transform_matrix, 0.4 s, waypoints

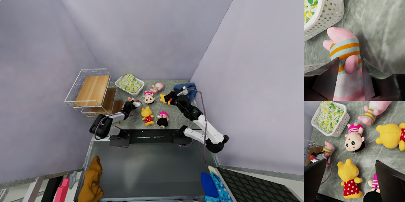R 243 -157 329, 90 26 -35, 6 -86 -50, 86. L 328 210 78, 83 -22 -51, -53 -57 -63, 41. Camera -174 10 971, 52 -2 -86, -2 -100 1
right matrix: 0.427 0.055 0.902 0.243 -0.433 -0.864 0.258 -0.157 0.794 -0.501 -0.345 0.329; gripper: 0.086
left matrix: 0.147 -0.533 0.833 0.328 -0.795 -0.565 -0.222 0.210 0.589 -0.629 -0.507 0.078; gripper: 0.041

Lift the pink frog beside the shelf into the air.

right matrix: 0.427 0.055 0.903 0.243 -0.434 -0.863 0.258 -0.157 0.794 -0.501 -0.345 0.330
left matrix: 0.129 -0.549 0.826 0.328 -0.791 -0.559 -0.248 0.206 0.598 -0.621 -0.507 0.078
